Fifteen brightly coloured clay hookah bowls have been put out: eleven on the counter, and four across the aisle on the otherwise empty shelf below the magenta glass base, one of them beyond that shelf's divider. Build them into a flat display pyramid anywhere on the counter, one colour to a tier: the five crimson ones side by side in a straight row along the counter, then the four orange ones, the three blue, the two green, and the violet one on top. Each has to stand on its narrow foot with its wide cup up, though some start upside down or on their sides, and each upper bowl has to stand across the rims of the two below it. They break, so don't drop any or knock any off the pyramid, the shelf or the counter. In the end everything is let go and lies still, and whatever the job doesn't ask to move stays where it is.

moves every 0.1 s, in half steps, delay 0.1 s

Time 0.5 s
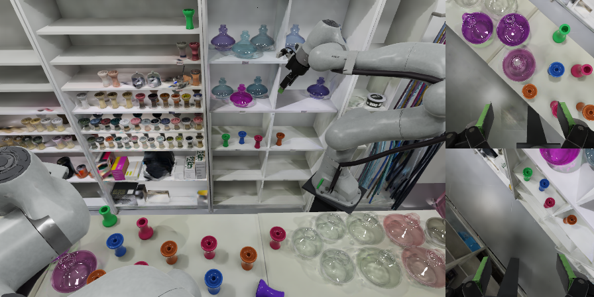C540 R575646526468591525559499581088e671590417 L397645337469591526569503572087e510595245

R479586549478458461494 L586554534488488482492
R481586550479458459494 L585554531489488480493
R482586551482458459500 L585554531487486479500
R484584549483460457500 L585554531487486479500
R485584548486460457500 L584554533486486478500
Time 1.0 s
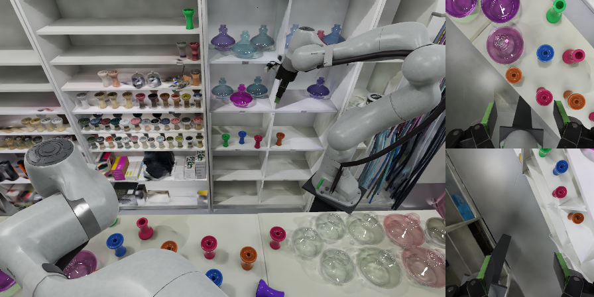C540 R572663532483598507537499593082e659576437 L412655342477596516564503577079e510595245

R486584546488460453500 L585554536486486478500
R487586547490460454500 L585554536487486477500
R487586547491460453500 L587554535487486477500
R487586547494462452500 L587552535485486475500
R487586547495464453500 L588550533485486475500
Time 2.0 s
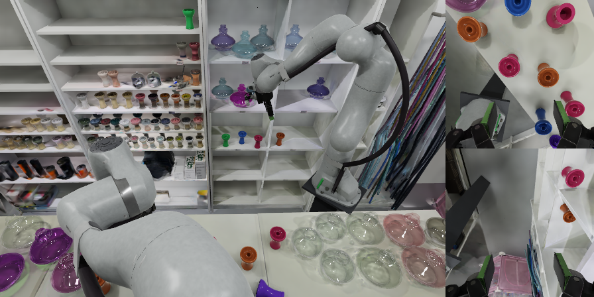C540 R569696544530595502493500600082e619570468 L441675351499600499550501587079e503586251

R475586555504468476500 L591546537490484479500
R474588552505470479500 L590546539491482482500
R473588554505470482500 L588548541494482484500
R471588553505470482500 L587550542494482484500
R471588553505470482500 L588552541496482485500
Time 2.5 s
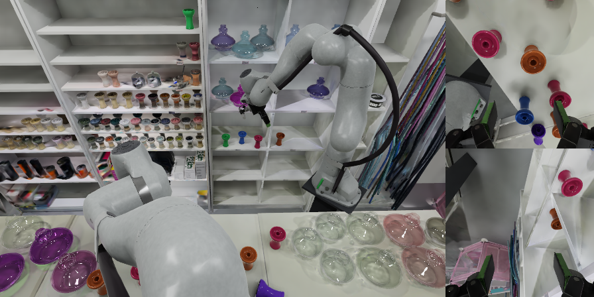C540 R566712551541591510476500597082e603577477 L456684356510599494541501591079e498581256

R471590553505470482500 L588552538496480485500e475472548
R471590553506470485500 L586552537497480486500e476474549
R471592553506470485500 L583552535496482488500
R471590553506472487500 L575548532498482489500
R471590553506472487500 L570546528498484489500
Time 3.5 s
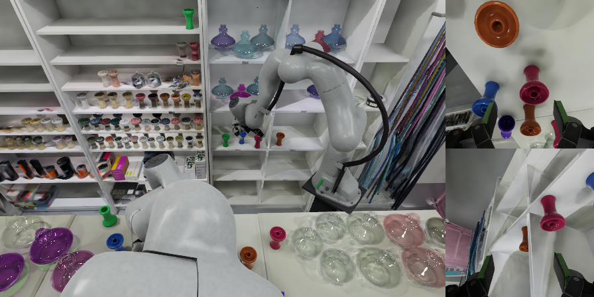C540 R559744565548583529445502584082e579598491 L480701363523597494524500597079e491574269

R477588559511476491500 L539526517500490490500
R482564548512482493500 L530520516500492493500
R485556548511484495500 L529516515500492493500
R487548544511486495500 L527514514501494496500
R488544543511486495500 L525514512501494496500
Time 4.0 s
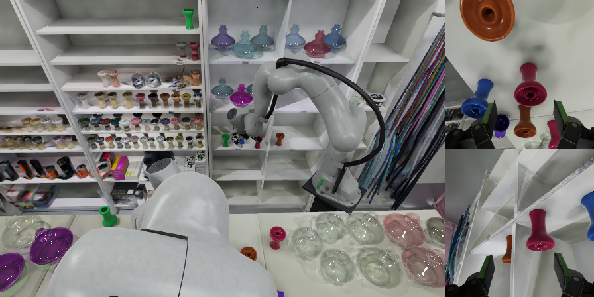C540 R557758572547580537436503576082e571611495 L483705364526596494520500598079e488573273

R491532535509490497500 L523510513501496496500
R493528532508492498500 L521510512501494496500
R494524530508492498500 L521510512501494496500e497496519
R496522531508492498500 L521510512501494496500
R497520529508492498500 L518510510501496496500
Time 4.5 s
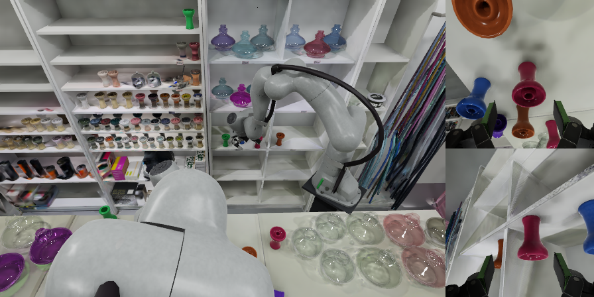C540 R557764576547578541432503573082e569617497 L485706365527596494519500598079e487572275

R501518527508494498500 L512510511501496496500
R502516526507496500500 L510512510501496496500
R504514527507496500500 L510514510501496496500
R501510523507496500500 L510512510
R499506519506498502500 L509510508
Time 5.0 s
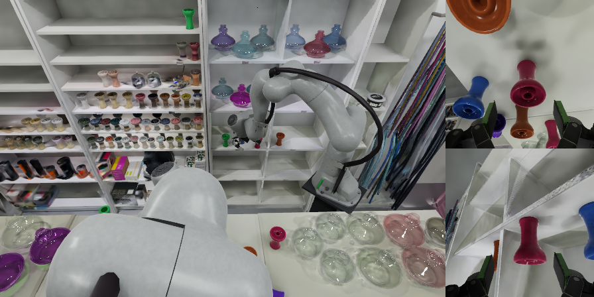C540 R558766579547577542430503572082e568620498 L486708365528596494518500598079e487572276

R497504515506498502500 L508510510
R495502514506498502500 L508508510
R497502512506498502500 L506506509
R497502512506498502500 L506504509
R498504511 L506504509
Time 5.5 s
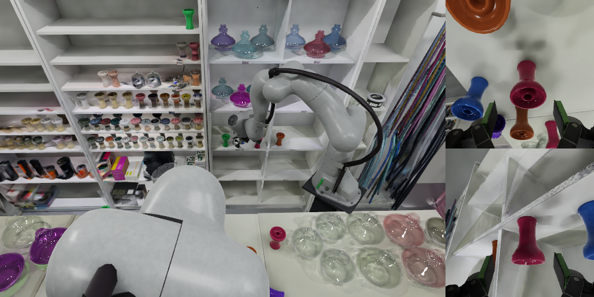C540 R558767580546577543430502572082e568621498 L487709365528596494518501598079e486571278

R498504506 L506504509
R498502503 L504502508
L504500505
hold
hold
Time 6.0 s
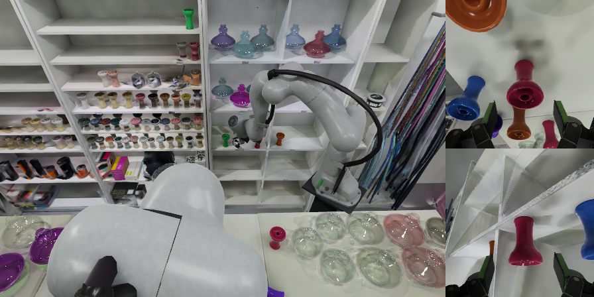C540 R558767581546577545430500571082e567622498 L488709366529595495516500599079e486571279

hold
hold
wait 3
R507500504 L501508498
R512502511 L506516499
R519506522 L513534499
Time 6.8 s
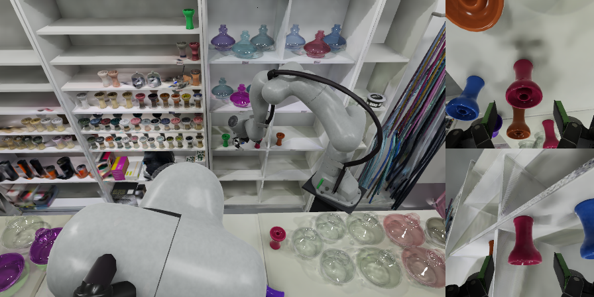C540 R558767581546576546430500571082e567622498 L488709366530595495517500599079e485571280

R525508531 L519548496
R530514537 L519556493
R532518541 L517558490
R530522537 L511544491
R527522535 L506532492
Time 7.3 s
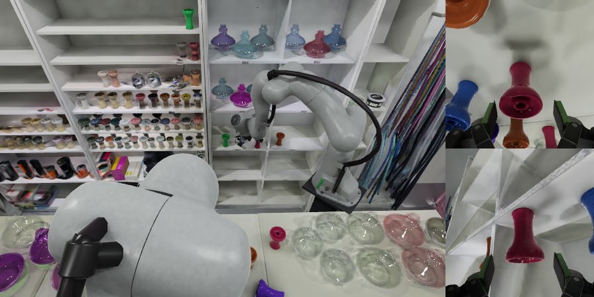C540 R564768587546576546431499572082e568623500 L491717366529596496517499599079e481570287

R521520529 L502518494
R516518526 L501508496
R508514517 L499504497
R504510512
R500508507
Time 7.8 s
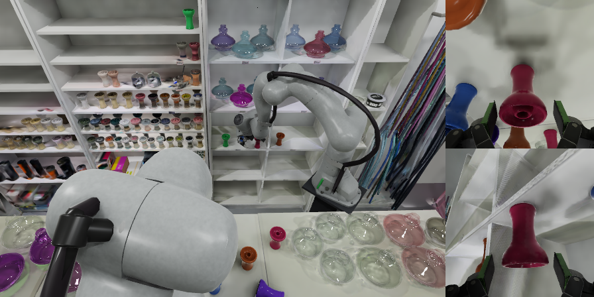C540 R567770590546576546431499572082e569625502 L492719366530595495517500599079e478570291

R499506504
R499504504 L498500499500500500460
R499504504 L497500498500500500460
R501504506497498501460 L497500498500500500460
R501504503497500501460 L498500496500500500460
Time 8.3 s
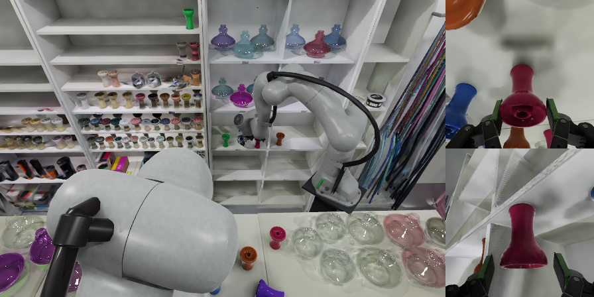C540 R567770591546576546430499571081e569626503 L492719366530595495517500599058e478570291

R500504500498500499460 L499494497499500502460
R499504497498500499460 L499490497499500502460
R497498493500500500460 L497468498500498500460
R496496492500502500460 L496448499500494500490
R495488489500502500460 L477432509499486497490
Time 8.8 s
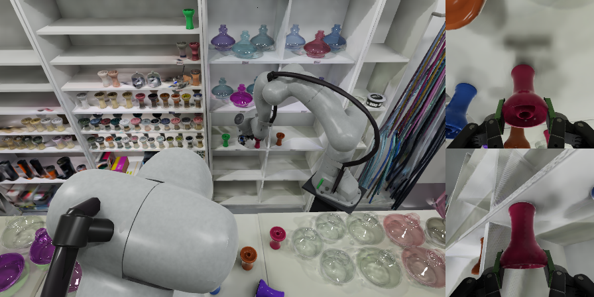C540 R567770592546576546429500571055e570626503 L492719366530595495517500599055e479570290

R492480487 L460418524501478496490
R479474474 L441424537502472494490
R467468463 L431434545501470491490
R454458442500508500490 L427448550500472490490
R450450427501514498490 L429458555499478487490
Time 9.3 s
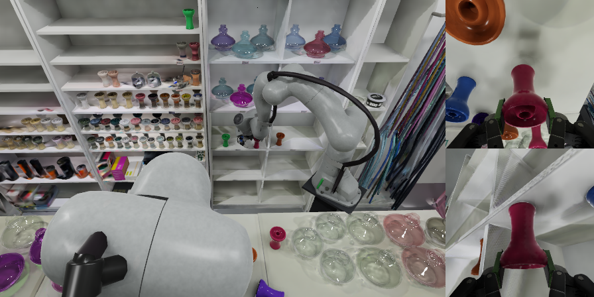C540 R564770590544577546429500570055e569625502 L482709371536593501502498600055e481570285

R458442416501520498490 L435468564497482491490
R465440409501524498490 L440478571496486495490
R480442412501522498490 L451492580494486501490
R493448418499522497490 L457500585492484504490
R505456436499518497490 L472504570494488505490
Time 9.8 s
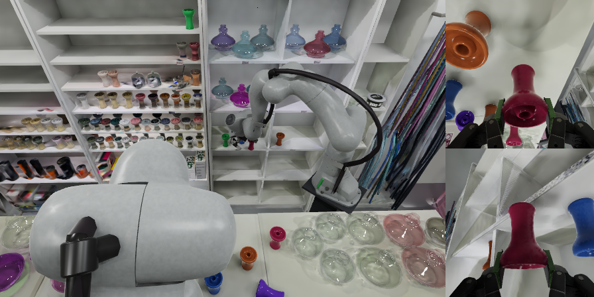C540 R555766581547577544432500574055e568621498 L471706381537593506491497600055e477570291

R510460446499516497490 L479508566494488505490
R511464452501516498490 L482510558494488508490
R511466452501516498490 L480510554493488510490
R510466456501514498490 L485506543496492507490
R511468459501512498490 L487510537497492505490
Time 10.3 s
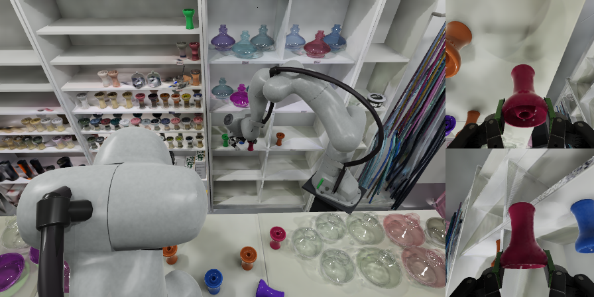C540 R554764576549577542435500576055e568619496 L466708392532594507484498599055e467570300

R510468463501512498490 L489512531497492505490
R512468465501512498490 L489514527496494507490
R512468467501512498490 L490514525497494505490
R512468467501512498490 L493508522496496502490
R509472470500510500490 L495508518
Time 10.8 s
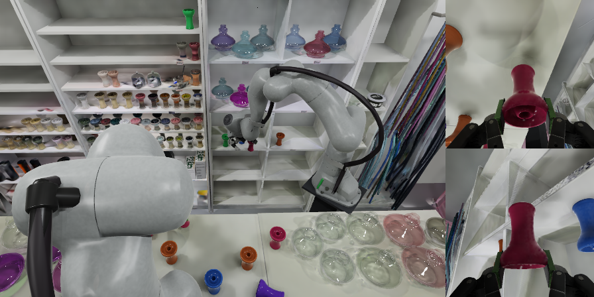C540 R554763575550577541436500577055e568618495 L465711394530595508481498598055e463571304

R506478477 L495510514
R505488489 L495512514
R504498498 L495510511
R504504505 L495506511
R500508507 L495500511
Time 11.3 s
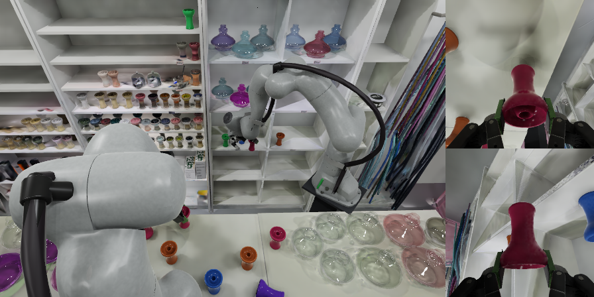C540 R555759571551577539439500579055e568614493 L465713395531595507480499598055e460571306

R499508509 L495496511
R499508509 L495494511
R499508509 L495494511
R497508508 L496496509
R497508508 L498498506
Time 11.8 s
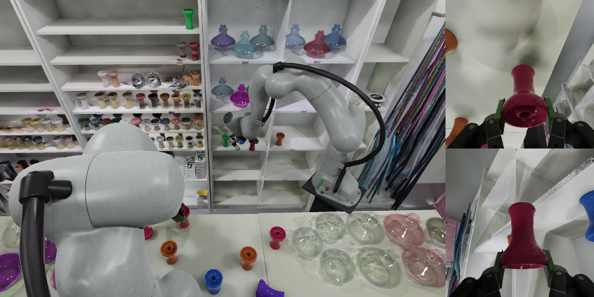C540 R556759571551577539440500580055e568614493 L464713396530595507480499598055e460571307

R496508507
R496508507
R494508505
R495506504
R496504502
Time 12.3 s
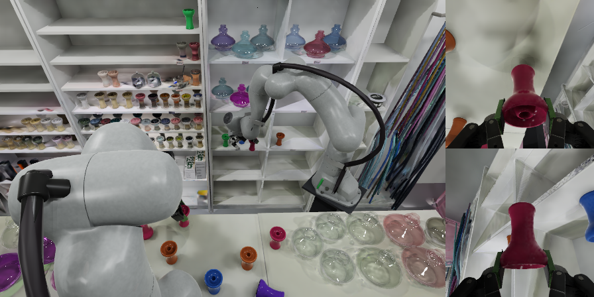C540 R555759571551576539440500580055e568614494 L464713397530595507480499598055e459572307

hold
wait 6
L498506499503500502490
L500512500
L501518498506500502490
L501524498508500503490
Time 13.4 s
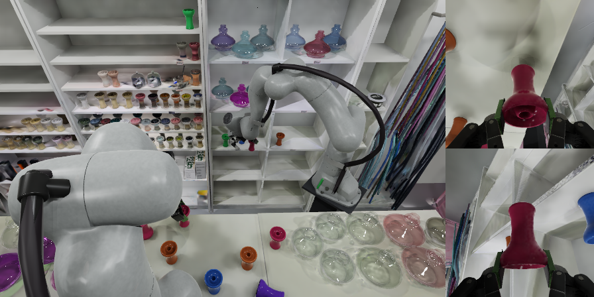C540 R555760572551577539439500580055e568615494 L464713396530595506480500598055e459572307

L502524497506500502490
L504524498506500502490
L504524498
L504522498
L504522498
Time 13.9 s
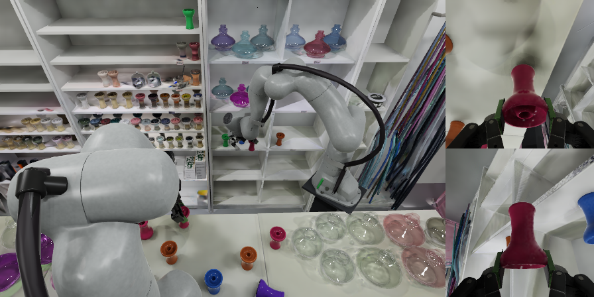C540 R555760572551577539439500580055e568615494 L464716397529595508479499598055e457572309

L505520496
L504518498
L504514498
L504512498
L502512497
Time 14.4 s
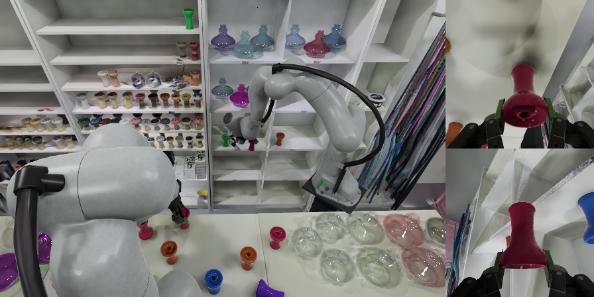C540 R555760572551577539439500580055e568615494 L464717397530595508478499598055e456573310

L502510497503504502490
L505510496
L505506496
L503504499
hold
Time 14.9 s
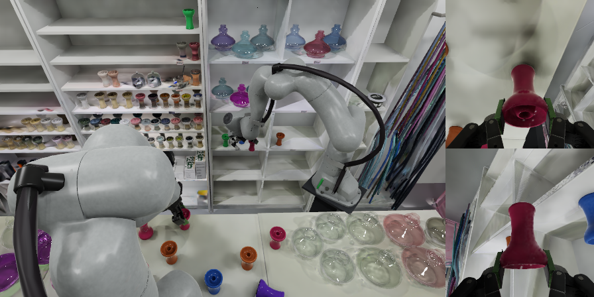C540 R555760572551577539439500579055e568615494 L465719396529595509480497598055e456573310

hold
hold
hold
R498494492 L498498499501498498525
R495492482500502500490 L498498499501498498525
R491484463501508498490 L498498499500498500525
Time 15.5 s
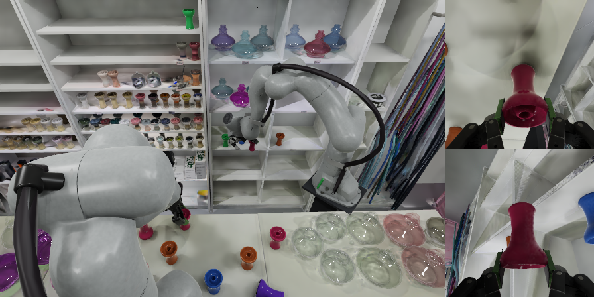C540 R555760571551577539439500579055e568614493 L465719396529595509480497598058e455573311

R486478442501512498490 L498498499500500500518
R482470423501518498490 L495488497500500500506
R482464408502520497490 L492478497
R483458401503522495490 L485462494
R484458399503524495490 L478446493
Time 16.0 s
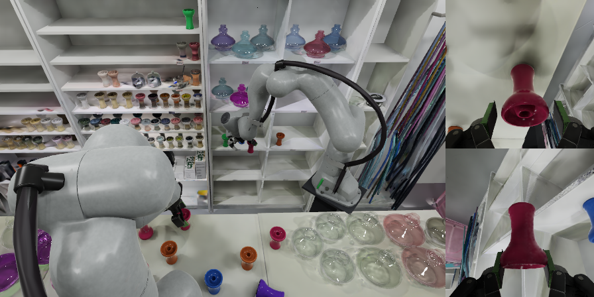C540 R552757562552578535444501583055e569610490 L465718397529595510479496598079e456573310

R485458401505526496490 L460434487498504506500
R487458402505526496490 L445428485496508509500
R487460404505526496490 L427428482495510514488
R487460404505524496490 L415432479494514515488
R487460404505524496490 L406440475493516517489
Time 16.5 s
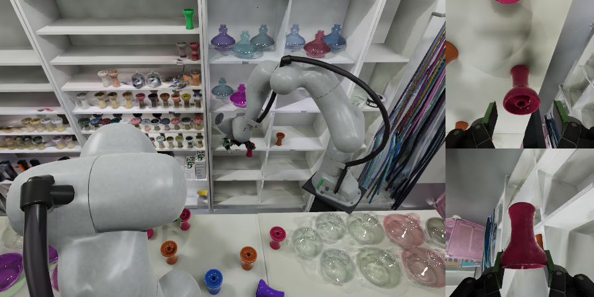C540 R548749543557577528455502589055e569604483 L456709396527596509483495598067e462571304

R486458403505526496490 L404448471492518519500
R486458403504526498490 L408458472492518519500
R486458403504526498490 L414466470491518520500
R485458405504526498490 L421476471492518519500
R486456403504526498490 L425484471492518519500
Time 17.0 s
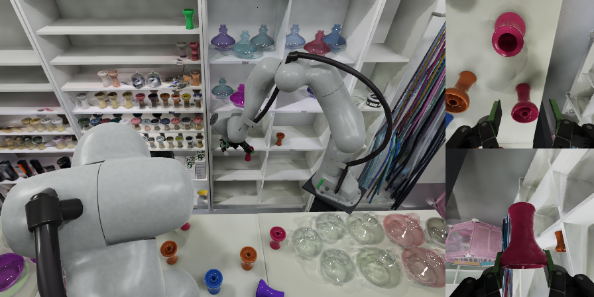C540 R544744528560577521465502594055e571599478 L442703394519598506492496600067e464570300

R485456405504526498490 L433492471492516519500
R483456404504526498490 L439496473492516519500
R483456404504526498490 L446500476493514517500
R483456404504526498490 L450502481494514515500
R486456403504526501490 L454506483497512515500
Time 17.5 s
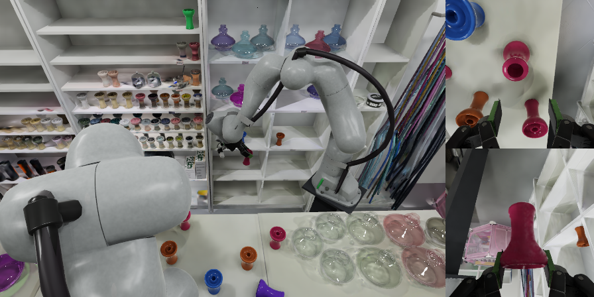C540 R541737512562578512478502598055e573595474 L432703390511599502501498600067e463570300

R486456403504526501490 L456510482497512515500
R486456403504526501490 L461516483497510515500
R486454403503526499490 L466518482497510512500
R485452405504526501490 L473520486497510512500
R483452404504528501490 L478522490496510509500
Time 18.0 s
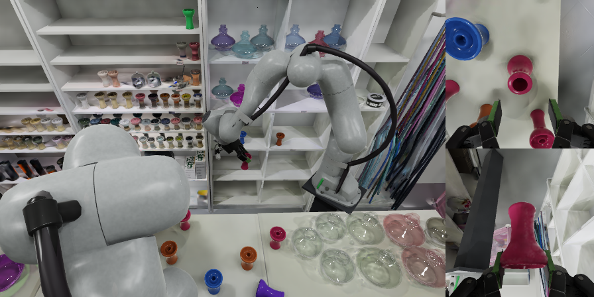C540 R537729494561579503492502600055e577590469 L427704389503600502508498600067e463570300

R483454404504528501490 L483522493497506508500
R483454404504526501490 L486522495497504505500
R483456404503526499490 L487518494
R484456402503524499490 L489514495
R484458402503524499490 L489510495
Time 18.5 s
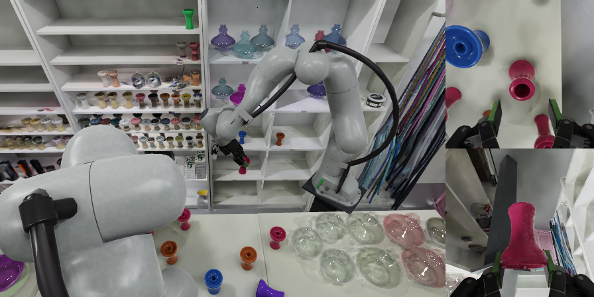C540 R533722478558581495506502600055e580586465 L426707388502600502511498599067e461570301

R483460401504524498490 L489508495
R484460399504524498490 L489508495
R484462399503522495490 L489508495
R482462398503522495490 L491508496
R481464400502520494490 L496506499
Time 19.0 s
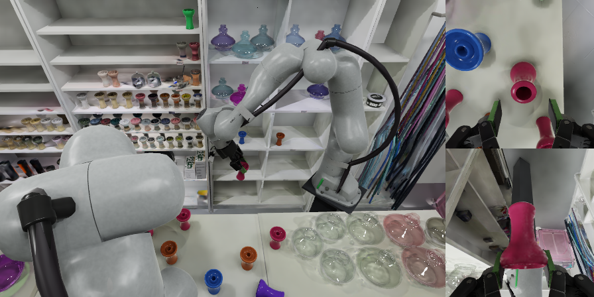C540 R530717462556582490516502599055e583584461 L425707388501600501511499599067e461570301

R476464399502520494490
R474464400502520494490
R472464399502520494490
R472464399502520494490
R470464398501520491490
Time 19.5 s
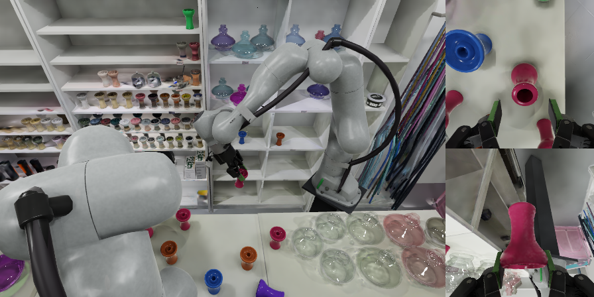C540 R527712446555582484525502597055e584583458 L425708387500600500511500599067e460570301

R470464398501518491490
R470466398501518491490
R470470395501518491490
R470472395500518490490
R470474395501518488490
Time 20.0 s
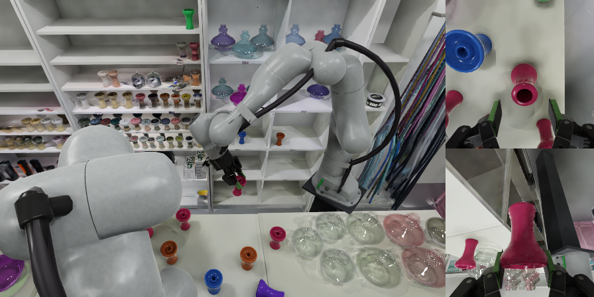C540 R523707427554581479534502594055e583583454 L424708388500600500511500599067e460570301

R468478394499518487490
R465484392499518487490
R464492389497518486490
R465500392497520486490
R470504417499516487490
